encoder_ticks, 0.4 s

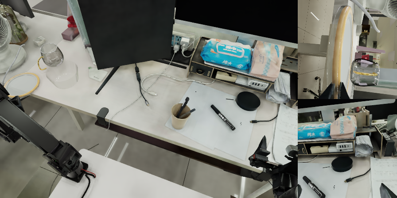R joints 0 0 1 -1 -4 5, 246 -291 179, 100 7 -4, 6 -99 -8, 88. L joints 83 136 48 76 52 -82, 184 737 7, 84 51 -16, 13 9 99, 6. Camera -137 -28 726, 58 23 -78, 36 -93 0
2044,2048,2060,2031,2006,2104,88,2994,3594,2598,2915,2636,1113,6

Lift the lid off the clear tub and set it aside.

2044,2048,2060,2031,2006,2104,88,2991,3594,2595,2919,2632,1111,28
